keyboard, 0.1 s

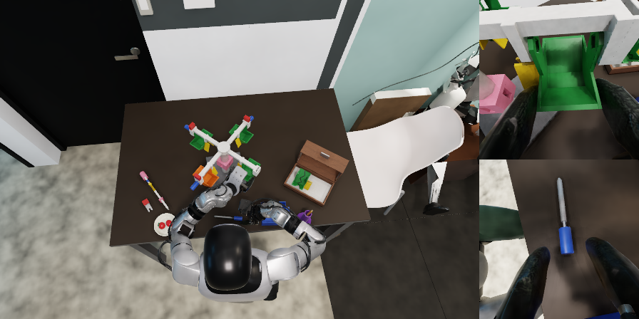R 20 1162 331, -63 77 5, 9 1 100, 39. L 26 1039 459, 50 50 71, 81 1 -58, 52. Camera 1198, 1 89 45, 100 -1 0

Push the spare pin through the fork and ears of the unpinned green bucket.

R> a5 f5 l1 L> x41
